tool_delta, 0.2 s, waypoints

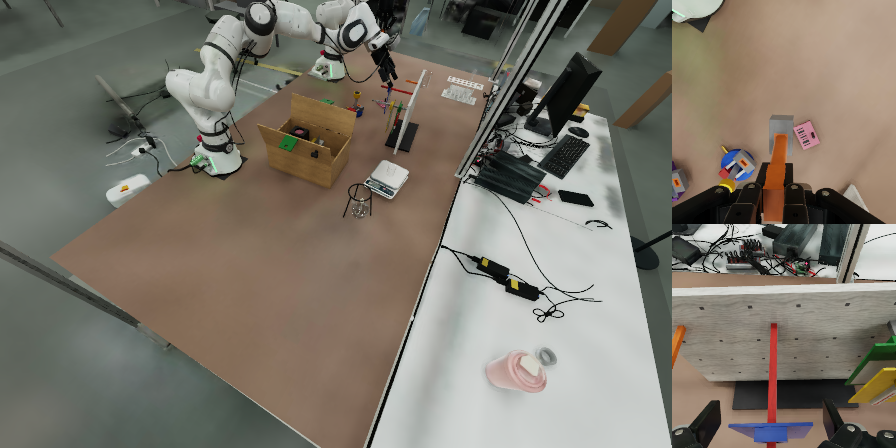R 324 625 1322, 60 76 -25, -37 -1 -93, 88. L 276 532 1635, 2 100 -9, 99 0 12, 15. Camera 868, 5 81 59, 100 -7 0

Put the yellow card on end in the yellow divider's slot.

R519542491500484500500 L500500500500500500485
